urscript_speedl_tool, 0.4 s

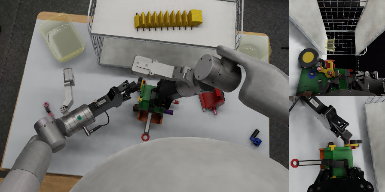R 30 890 300, -49 86 10, 19 -1 98, 24. L -35 917 334, 84 6 54, 2 -100 9, 15. Camera 1021, 0 95 32, 100 0 0

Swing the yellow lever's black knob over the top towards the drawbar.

speedl(in_tool([0.000, 0.000, 0.000, 0.00, 0.00, 0.00]), a=5) # right
rq_move(221) # right
speedl(in_tool([-0.010, -0.006, -0.011, 0.48, 0.01, -0.50]), a=5) # left
rq_move(205) # left
